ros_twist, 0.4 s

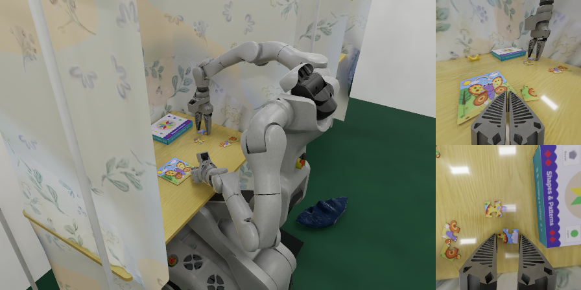R 617 -293 17, 0 0 -100, 100 -8 0, 63. L 439 9 20, 75 -44 -49, -51 -86 0, 4. Camera -419 1022 1061, 48 -67 -56, -81 -58 0

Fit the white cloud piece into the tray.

right_twist: {linear: {x: 0.001, y: -0.001, z: 0.002}, angular: {x: 0.00, y: 0.00, z: 0.00}}
right_gripper: {position: 0.063}
left_twist: {linear: {x: 0.000, y: 0.000, z: 0.000}, angular: {x: 0.00, y: 0.00, z: 0.00}}
left_gripper: {position: 0.004}
